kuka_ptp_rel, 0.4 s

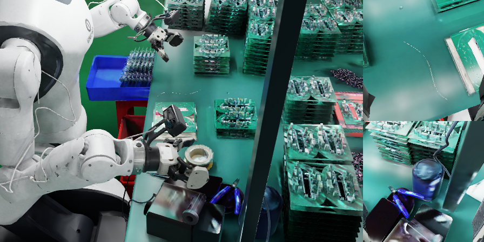R joints -87 -75 122 -128 -48 -26 59, 455 -344 299, 94 26 -24, 27 -96 1, 120. L joints 109 -79 -121 -134 51 -30 -61, 357 333 185, 78 -25 -58, -31 -95 -1, 120. Camera 428 -1014 981, -3 76 -65, 100 4 0

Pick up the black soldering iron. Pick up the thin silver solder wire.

R: PTP_REL {A1 4.53, A2 4.63, A3 -2.30, A4 -1.26, A5 2.55, A6 8.41, A7 12.47}
R: GRIP(67.5)
L: PTP_REL {A1 -3.28, A2 1.36, A3 3.60, A4 0.71, A5 1.99, A6 5.27, A7 -5.77}
L: GRIP(66.6)
